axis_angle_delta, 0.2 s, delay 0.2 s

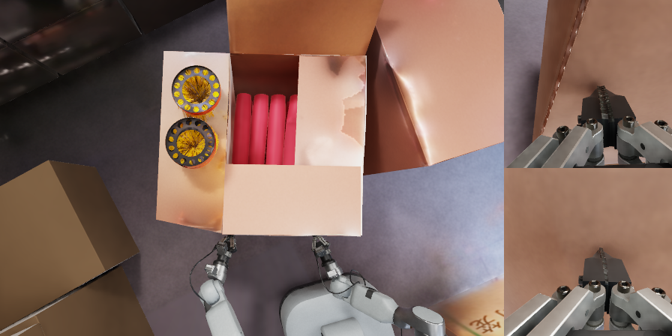R 477 25 404, 94 12 -31, 22 -92 32, 0. L 575 388 477, 72 -48 -51, -32 -87 37, 0. Camera 723 268 1794, 8 -2 -100, -24 -97 0

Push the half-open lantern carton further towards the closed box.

right position: 1.3 0.5 1.1; rotation: 0.46 -0.81 -0.38 1.8
left position: 2.3 0.1 2.5; rotation: -0.25 -0.97 0.05 3.2
